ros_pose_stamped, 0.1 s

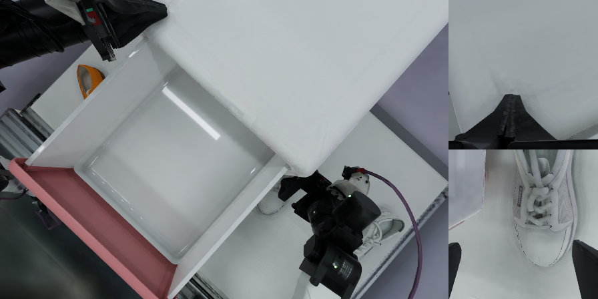R 447 -185 174, 44 35 -83, 14 -94 -32, 86. L 457 192 508, 90 -40 -15, -41 -91 -2, 0. Camera 364 -12 870, 4 4 -100, 68 -74 0
right_pose: {position: {x: 0.4467, y: -0.1848, z: 0.1744}, orientation: {x: -0.956, y: -0.029, z: -0.234, w: 0.175}}
right_gripper: {position: 0.0861}
left_pose: {position: {x: 0.4571, y: 0.1920, z: 0.5081}, orientation: {x: 0.739, y: -0.165, z: 0.640, w: 0.131}}
left_gripper: {position: 0.0000}

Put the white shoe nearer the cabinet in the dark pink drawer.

right_pose: {position: {x: 0.4722, y: -0.1963, z: 0.1681}, orientation: {x: -0.955, y: -0.027, z: -0.242, w: 0.170}}
right_gripper: {position: 0.0865}
left_pose: {position: {x: 0.4615, y: 0.1927, z: 0.4802}, orientation: {x: 0.768, y: -0.161, z: 0.605, w: 0.134}}
